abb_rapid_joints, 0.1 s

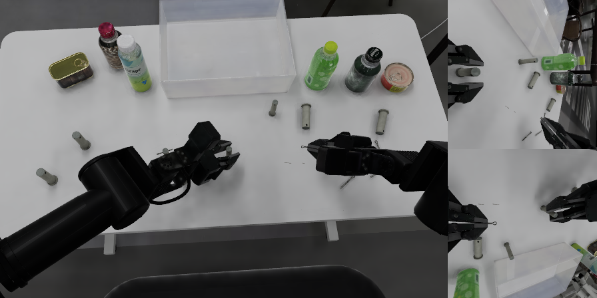R joints -30 -64 61 -107 -5 16 23, 450 -195 99, 45 50 -74, 87 -9 48, 2. L joints -29 34 -63 -92 37 22 -4, 458 -1 50, 48 -67 -57, -82 -58 0, 27. Camera 143 11 846, 38 0 -93, 1 -100 0
T_ROB_R: MoveAbsJ [-30.3,-63.9,60.8,-107.4,-5.5,16.2,23.3], vmax, fine, tool0;
T_ROB_R: g_MoveTo 1.9;
T_ROB_L: MoveAbsJ [-29.3,34.0,-62.9,-91.8,36.5,21.8,-4.3], vmax, fine, tool0;
T_ROB_L: g_MoveTo 27.1;

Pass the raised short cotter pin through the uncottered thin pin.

T_ROB_R: MoveAbsJ [-29.6,-61.2,62.0,-107.4,4.7,10.0,21.5], vmax, fine, tool0;
T_ROB_R: g_MoveTo 0.0;
T_ROB_L: MoveAbsJ [-28.3,39.3,-61.7,-99.4,38.9,24.3,-2.7], vmax, fine, tool0;
T_ROB_L: g_MoveTo 28.5;
